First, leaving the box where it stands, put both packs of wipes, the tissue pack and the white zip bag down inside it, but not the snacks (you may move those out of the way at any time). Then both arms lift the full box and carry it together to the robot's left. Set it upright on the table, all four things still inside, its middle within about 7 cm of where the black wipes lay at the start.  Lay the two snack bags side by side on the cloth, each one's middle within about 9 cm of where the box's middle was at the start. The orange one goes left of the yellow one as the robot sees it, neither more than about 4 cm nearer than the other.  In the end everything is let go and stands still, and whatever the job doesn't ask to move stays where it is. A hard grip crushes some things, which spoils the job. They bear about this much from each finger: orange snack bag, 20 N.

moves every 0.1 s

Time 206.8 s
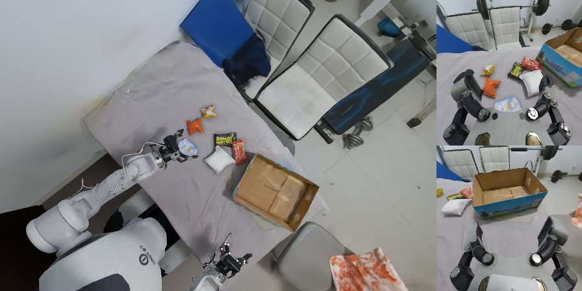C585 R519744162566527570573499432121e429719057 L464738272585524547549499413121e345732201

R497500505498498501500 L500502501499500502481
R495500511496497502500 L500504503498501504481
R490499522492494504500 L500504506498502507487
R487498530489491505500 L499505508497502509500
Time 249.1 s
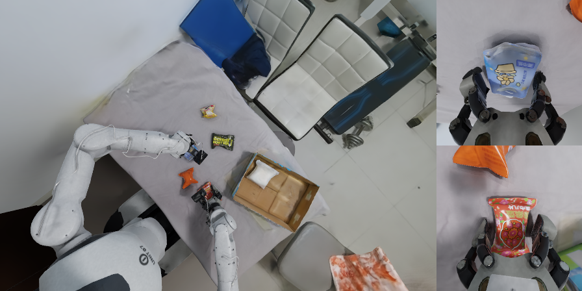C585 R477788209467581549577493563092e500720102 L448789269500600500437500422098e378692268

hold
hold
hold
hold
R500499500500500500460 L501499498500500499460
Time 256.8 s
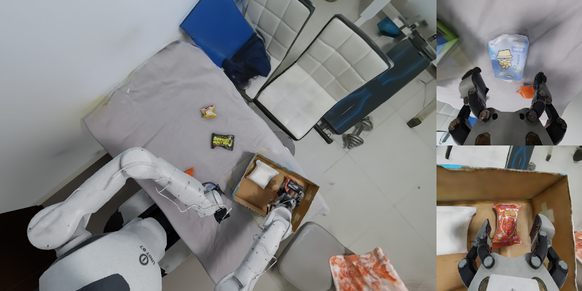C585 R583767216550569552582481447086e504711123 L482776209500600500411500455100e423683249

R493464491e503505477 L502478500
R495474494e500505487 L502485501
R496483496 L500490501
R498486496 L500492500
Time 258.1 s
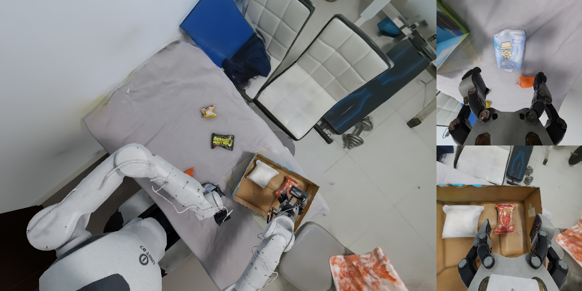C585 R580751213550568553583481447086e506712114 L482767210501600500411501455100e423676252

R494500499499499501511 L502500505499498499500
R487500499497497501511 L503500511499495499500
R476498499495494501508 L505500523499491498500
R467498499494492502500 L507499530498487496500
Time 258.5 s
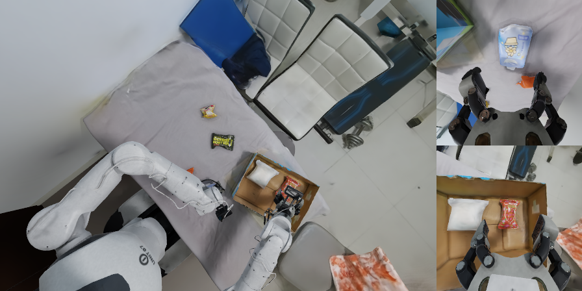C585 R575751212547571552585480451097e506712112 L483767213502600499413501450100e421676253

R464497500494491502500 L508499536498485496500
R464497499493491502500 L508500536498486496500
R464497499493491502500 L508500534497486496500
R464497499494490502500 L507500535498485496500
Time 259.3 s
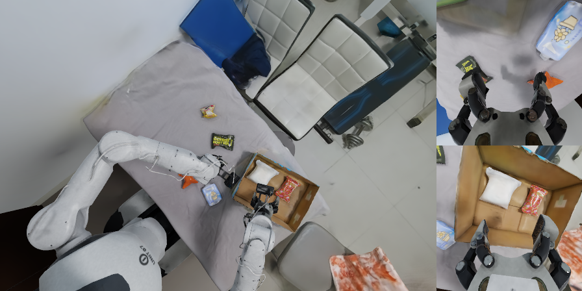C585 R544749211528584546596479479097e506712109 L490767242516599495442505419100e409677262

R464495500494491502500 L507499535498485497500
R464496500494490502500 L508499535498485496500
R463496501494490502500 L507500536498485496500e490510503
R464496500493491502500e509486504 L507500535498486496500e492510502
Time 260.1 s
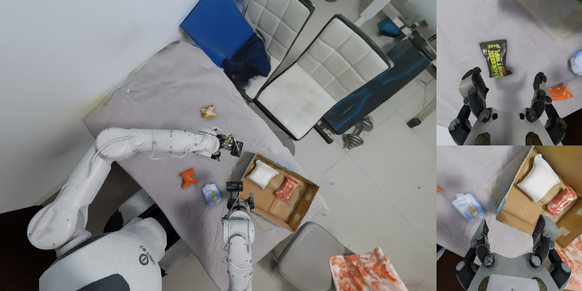C585 R516748210511594533599485508097e509707113 L495766267527596497476504403100e405680264

R464506500493490502500e506486511 L502500512499495499500
R465508500493490502500e507484511 L503500513499495499500
R469510499493490501500 L503500511499495499500
R468512499493490502500 L503500511499495498500
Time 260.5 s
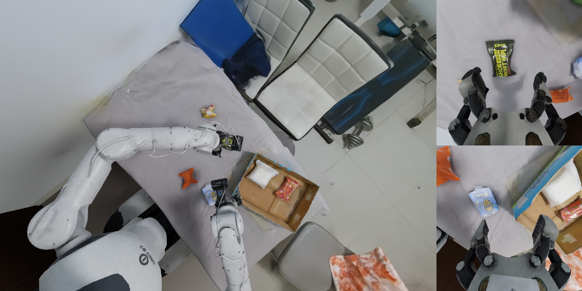C585 R501752210504597525597491523097e510703118 L496766271528596498482503402100e405681263

R468516499493490502500 L503500511499495498500
R471516499493491501500 L502500511499496499500
R482511499496494501500e503487511 L501500508
R486510500496495501500e504487510 L502500505500498499500
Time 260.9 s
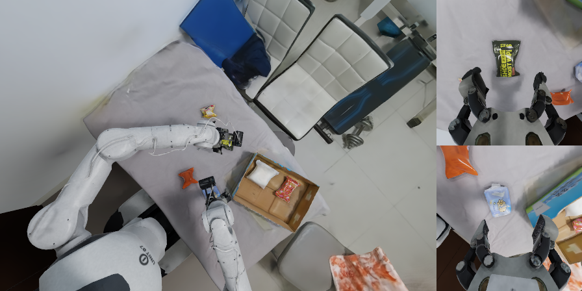C585 R491758209498599517594496534097e510701123 L497766275530595499487503401100e405681263

R488511500496495500500 L502500505500498499500
R484512500496495500500 L501500506500497499500
R489508500498497501500e502489508 L501500504
R491507499498497501500e504484508 L501500503
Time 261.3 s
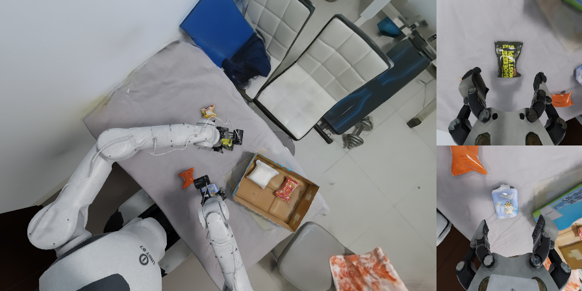C585 R485762209496599512592499540097e510699127 L498766276531595500489503401100e406681263

R497505500498497499500 L501500504499498500500
R495506501498498500500 L501500503
R494505501499498500500 L501501503
R494505500499498500500e503483508 L500501503500499500500
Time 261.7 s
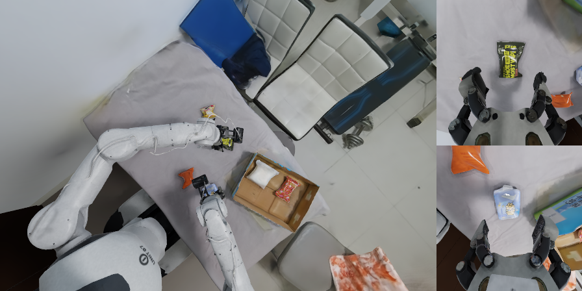C585 R483764209495599510591500542097e511696129 L498766278531595500491502400100e406682263

R493505500498498500500e504478509 L500500502
R499504501498498499500 L500500502499499499500
R499503501
Re502491503 L500500502
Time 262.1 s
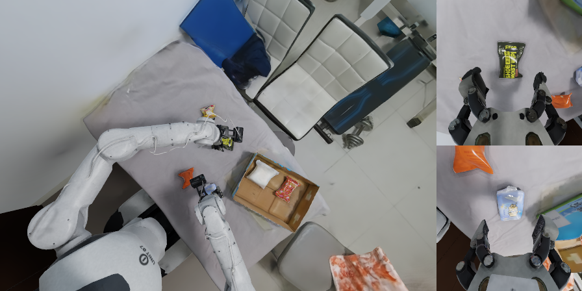C585 R481765209495600508590502544097e512691132 L498766278532595499492502400100e406682263

Re502491503
R502499501
hold
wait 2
R500504500501498500500 L500505500
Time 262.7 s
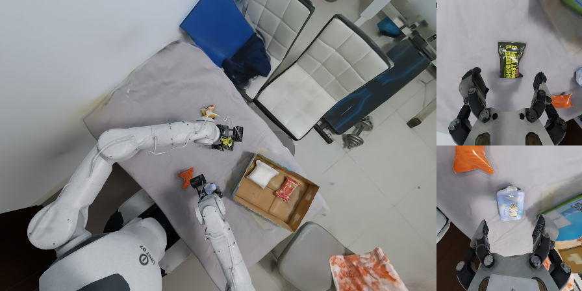C585 R482765209495600508590501545097e512690132 L498766278532595499492502400100e406682262

R501509500 L500510499
R502520497500496500500 L500519499501500501500
R504528496500495500500e499500503 L500527499
R502532496499497500500e497502504 L499532499
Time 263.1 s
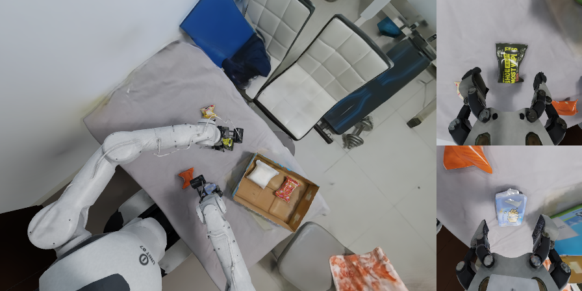C585 R482773209494599509587501549097e511691132 L499774278532595499492502400100e409686260

R503531497 L498533500
R501528499 L497529501
R500526498 L498525501
R500521498 L498520501
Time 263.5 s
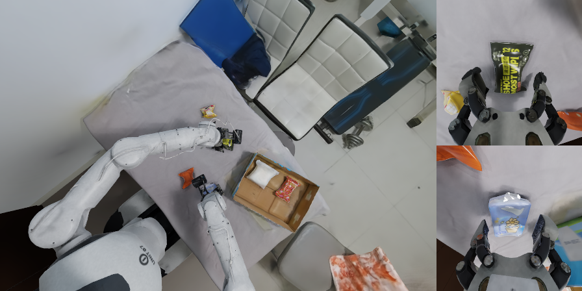C585 R483784209495599509587500550097e510694134 L499784278532595499492502400100e412691256

R499518498 L499517501
R500512499499500500460 L499511501501501500460
R500507499500500500460 L499507501501501500460
R500503499500500500460 L499503501500500501460
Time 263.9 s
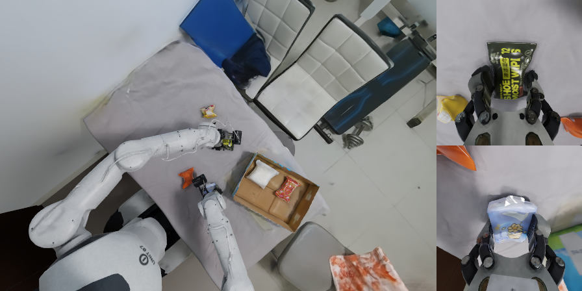C585 R483787209494599509587500550073e509696134 L499788278532595499492502400071e413693254

R500502499500500500460 L499502501500500501460
R500502498499500500460 L498502501500500500460
R500502498499500500460 L498502500501500500460
R500495498 L498496500
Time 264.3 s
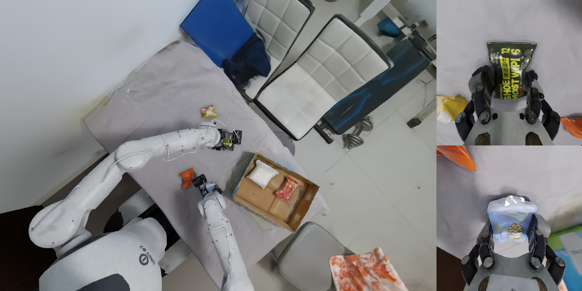C585 R482787209494599508587501550073e509696134 L499788278532595500492502400070e413692254

R500487498 L498491500
R501470499 L499479501
R502458501 L501469501
R502450503 L503461501
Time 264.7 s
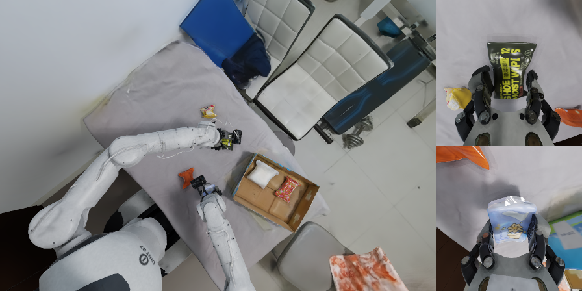C585 R482775208494600507587502550073e511691133 L498780278530595500492503400070e410689258

R502448502 L503458501e486487513
R502458502 L503467501e489492509
R502470502 L503477500
R501486500 L501489499
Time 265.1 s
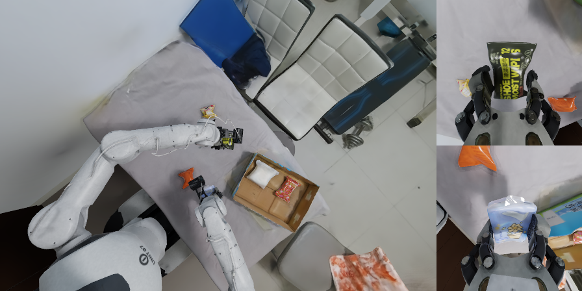C585 R482762208494600508587501550073e513685132 L498770277531595500491503400070e407685261

R502494500e502489500 L501494501
Re501491500 L501497501
R502499500 L500498501
L501498501
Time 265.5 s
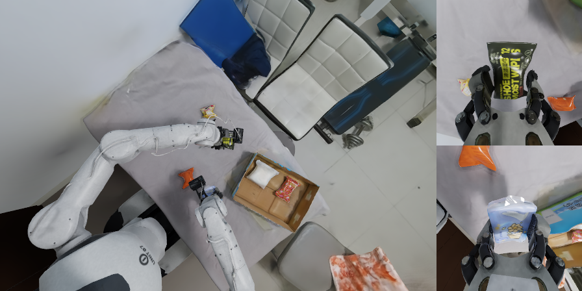C585 R483760208495600508587501550072e514682132 L498769278531595500491503400070e406685262

L501498501
hold
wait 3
R504496500500503500490
R508491501500505500490
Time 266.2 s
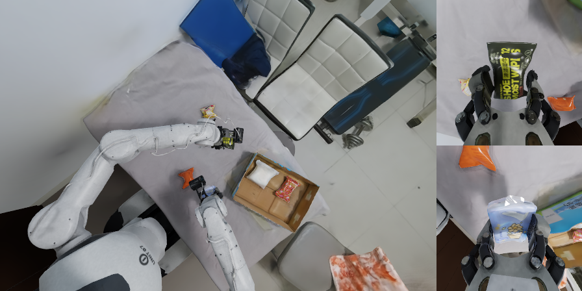C585 R483760208494600508587501549072e514682132 L498768278531595500492503400070e406685262

R518484502501510499490
R525480503501514499490e505479495
R530481503500516500490e504477495
R535484505500516499490
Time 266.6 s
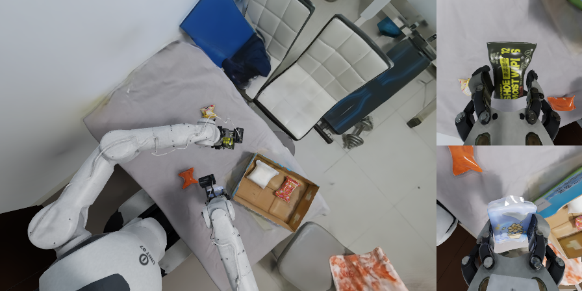C585 R492753209496600509595501530072e515676130 L498768278531595500492503400070e406685262

R536491504500516499490 L498500493500502500490
R535495504500515500490 L497500487499504500490
R536498503500515500490 L495501476500509500490
R536499503500515500490e501491499 L492501469500512501490
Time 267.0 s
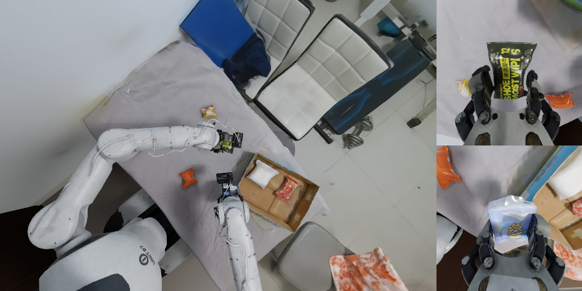C585 R504751211498599510599500512072e516674129 L498768273532595498486503401070e404684263

R535500503500515500490e500490501 L492501463500513501490
R538499504500515499490 L492501463500513500490
R537500504500515499490 L492501463500514500490
R535501504500514500490 L491501464500513500490
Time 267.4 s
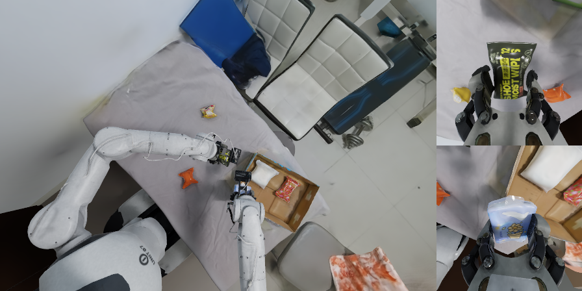C585 R520751212501599510599500488072e516672130 L494768257530595492466503406070e401684265

R534501504500514500490 L491501464500513500490
R534501504500515500490 L492501464500513500490e496506500
R533503503500516500490 L492501463499514500490e497507499
R532505502500516500490 L492501462499513500490
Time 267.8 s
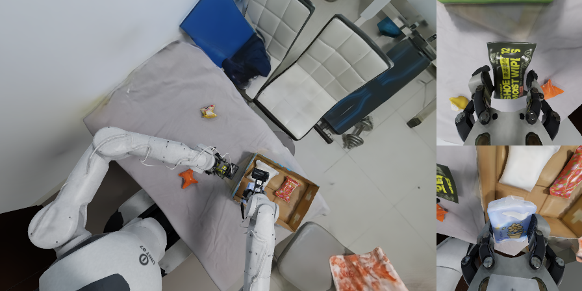C585 R533751214503599510595500468072e514674133 L491768243528595486450502413070e400685265

R528512501500513501490 L492501464500513500490
R523518501500511501490e494507513 L491501463500513500490
R513527498500507500490e495510509 L491501462500513501490
R508531495499503499490 L491501462500514501490
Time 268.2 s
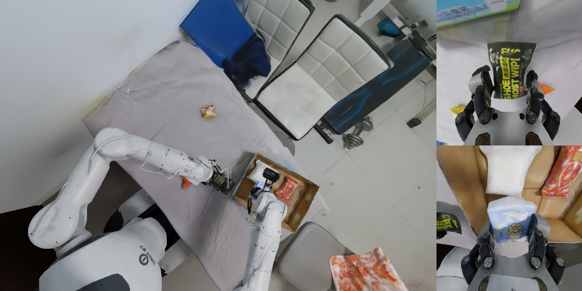C585 R541759214504599510590501456072e513677136 L488768229525595482436502423070e401686264

R500535494 L492502463500514500490
R497535495 L492503463500514500490e505509494
R495534494 L492511464499515500490e507512492
R496532494 L493517465499516500490
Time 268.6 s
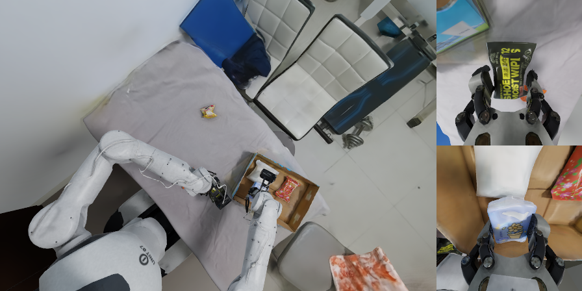C585 R540772212505599510589500455072e511683137 L485770215522595477422503438070e404689262

R497527495 L493526474500516501490
R497523496 L495531480500515501490
R498517498 L496532490500511501490
R499513498 L496529494499507501490
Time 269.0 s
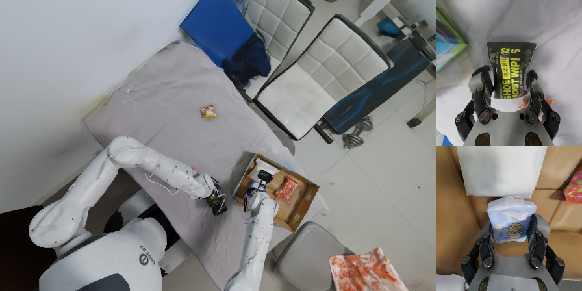C585 R539780211504599509589500455072e510687138 L484781209517595473412503453070e407693258

R500507499500500500520 L497524498
R500503498500500500521 L498519499
R500499499500500500518 L499510499500500500526
R500497499 L499504499500500500526e498506498
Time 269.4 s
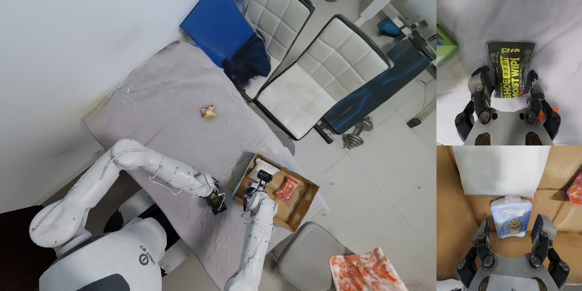C585 R539781211504599510589500455091e510688138 L483787208516595473411502454081e408696256

R501487500 L499502499500501500523
R501478500 L498501499500501500506
R504465503 L499492500
R506457505 L499482500
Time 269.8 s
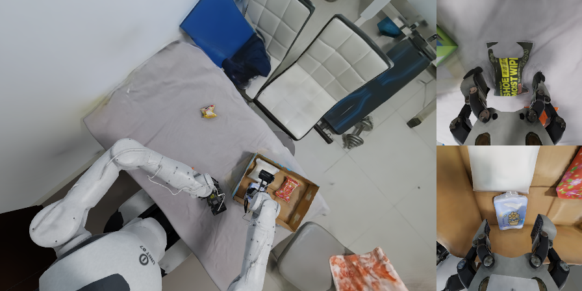C585 R540771211504600509589500455091e511683137 L483785208516595473411502455095e407695257

R508451507e504483498 L501465500
R509449508e502482500 L501453500
R507460508 L503458500
R506470507 L502468501
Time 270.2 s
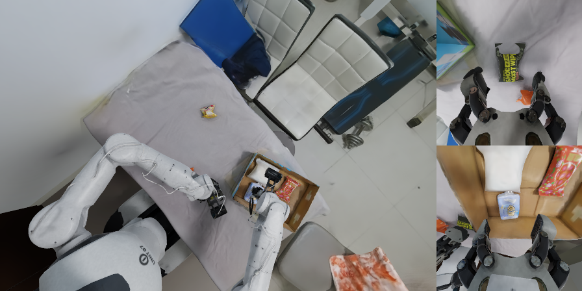C585 R543754214504599509589500455091e513677137 L483770208516595473411502455095e406689260

R503486503 L500484501
R501494501 L501494501e498503500
Le499506499
hold
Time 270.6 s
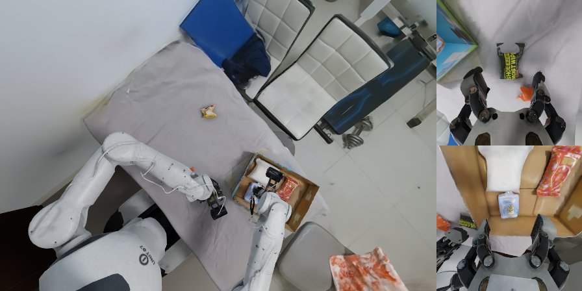C585 R543751215505599510589500455091e512675137 L483767208516595473411502455095e406689261

hold
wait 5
R496500500500498500500 L500500506500498500491
R492499500501497500500 L500500512500495500491
R488498499501496500500 L500500524500491499494
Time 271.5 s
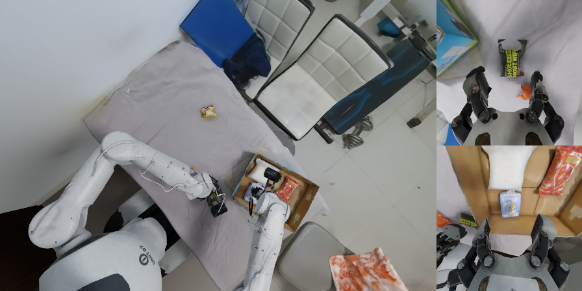C585 R541751214504599510590501457091e513675136 L483767211517595473412503453088e404689261

R487498499501495500500 L499499531499489498500
R483497500502493500500 L499499536499488498500
R480497499502492500500 L500500535499488498500
R479497499502492499500e505490489 L500500535499487498500
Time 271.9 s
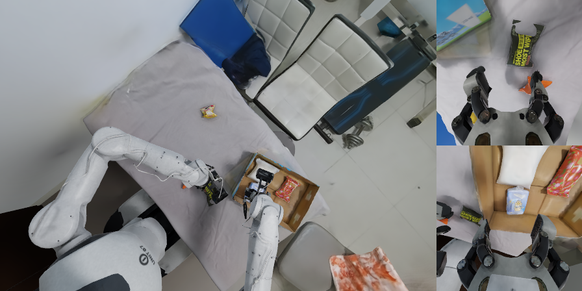C585 R533750214502599512594502466091e515674131 L483767226524594476422504438087e396688265

R479497499502492499500e504489491 L500500536500487498500
R479497497502491499500 L500499536500487498500
R479497497502491500500 L500499536499487498500e482504504
R478498498502491500500 L499500537499487498500e483505503
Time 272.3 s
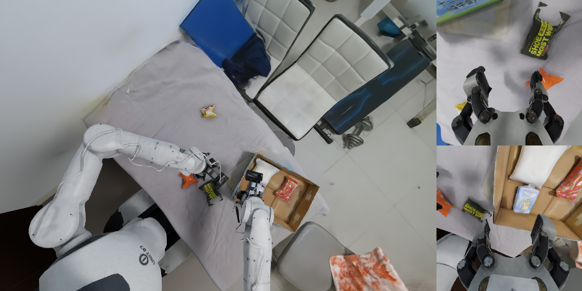C585 R525749213501599515597503478091e516671128 L483766240531593480434506425087e390688267

R478498499502492499500 L499501537500487498500
R478498498502492499500 L500500536500487497500
R478499498502491500500 L500500536500487497500
R478500498502491500500 L499500537499487498500
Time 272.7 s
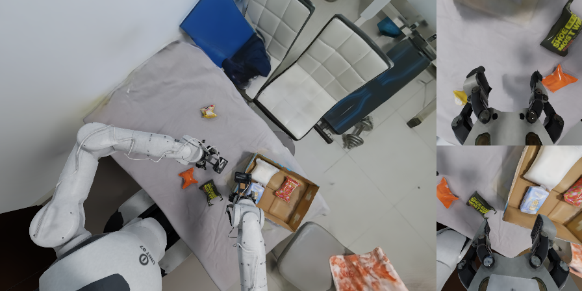C585 R516748213499598518599503489091e517670125 L482766254537592486449508415087e384688269

R478500498502491500500 L500500537499487498500
R478502498502491500500 L500500537500487498500
R478504498502491500500 L499500537500487498500
R478506498502490500500 L499499537499487498500
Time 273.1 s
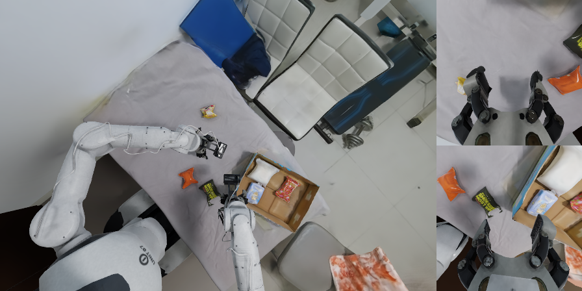C585 R507748212497598521600503502091e517670123 L482766268541591492464508407087e382688269

R478507497502490500500 L499499537499487498500
R478508497502491500500 L500500537500487498500
R478509497502490500500 L500500537500487498500e498506498
R478511497502490500500 L499500537499487497500e498507498
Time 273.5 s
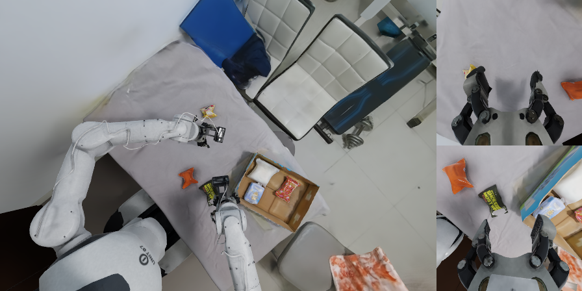C585 R499750212495597523599502514091e518671123 L482766281544590499479509403087e381688269

R479512497502491500500 L499500536499487497500
R480514497502491500500 L499500536499488498500
R480514498502490500500 L500499536500488498500
R480516497501490500500 L501499536500487497500
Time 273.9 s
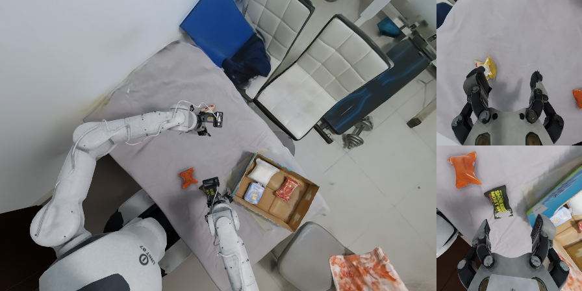C585 R491755211492596526596501529091e518673123 L481766297546588507499508400087e381690269

R481516498501491500500 L502499535499487497500
R488511498501495500500 L501499522499492499500
R490509498501496500500e499509500 L501499519500493499500
R491510499501495500500 L502499519500493498500
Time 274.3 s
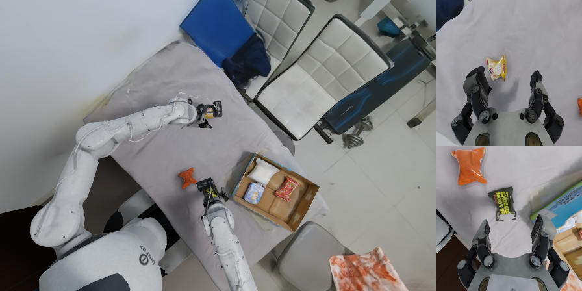C585 R486760211490596527593500536091e517676124 L481766307547588512511508401087e384690268

R489510499501495501500 L501499521500493498500
R493507500501497501500 L501498514500495499500
R494507499500497500500 L502498511500496499500
R495507499500497500500 L502499510500496499500
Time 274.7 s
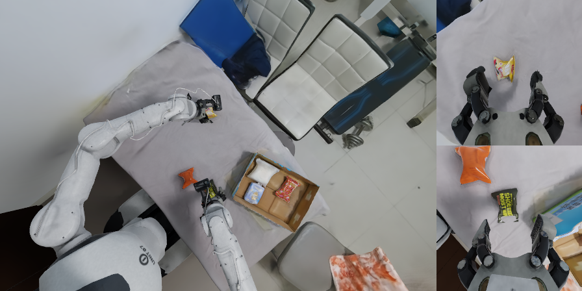C585 R484762210488596527591500541091e517677124 L481766313547587515517508402087e386690268

R494506499 L502499510500496499500
R495506499500498500500 L502499509499497499500
R496505500501497500500 L502498508499497499500
R495505499 L502498508500497499500
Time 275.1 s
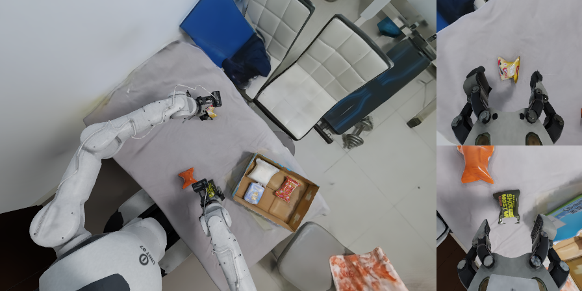C585 R482763210488595527590499543091e517678124 L481766316547587516522507403087e387690267

R496505499500498500500 L502499507500497499500
R497505499 L502499506
R498503500 L502499503
R499502500 L502499500
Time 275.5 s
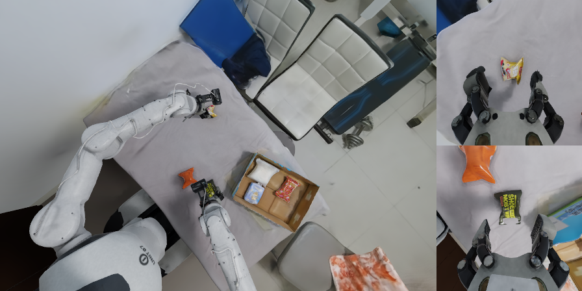C585 R482764210487595527590499545091e517678125 L481766318546587518524507403087e388690267

L502499499
L502499499
L502499499
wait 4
R499505501500498500500 L501504500500499499500
R498509503500496500500 L502508500
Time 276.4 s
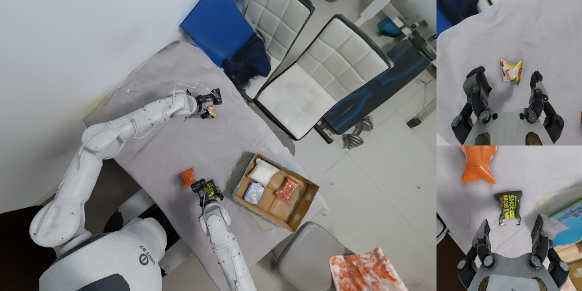C585 R481766211487595527588499547091e516679126 L482766318548586518524506403087e389691267

R496519504500494500500 L501517500500498500500
R495526506500493500500 L500524501500497500500
R496532503500496500500 L499529500
R498532501 L498530501
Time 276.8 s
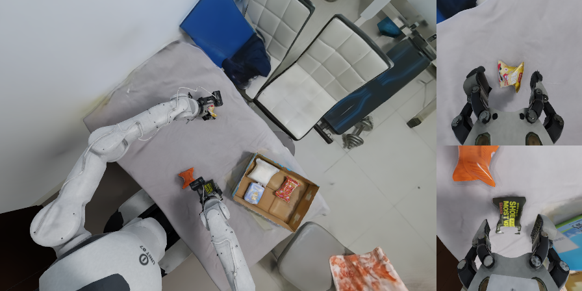C585 R480776213485595527585498553091e514684129 L484775318548585519527506404087e393694264

R499530499 L498528501
R500526499e494519502 L497526501
R500521499e495517501 L496522500
R499518499 L496519500
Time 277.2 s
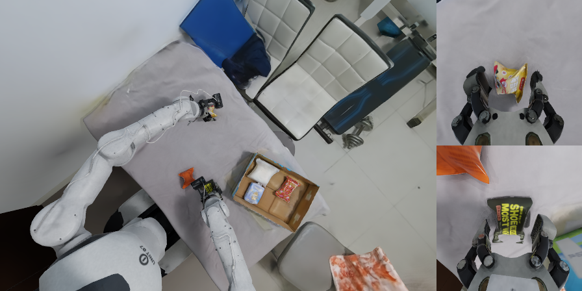C585 R480786213485595527585499553091e513690130 L484784318548586519527506404087e398697261

R499511501500500500460 L497515500500499501460
R499506500499500500460 L498512500500499501460
R500502500500500500460 L498507501500500501460
R500501500500500500460 L496506499500500501460
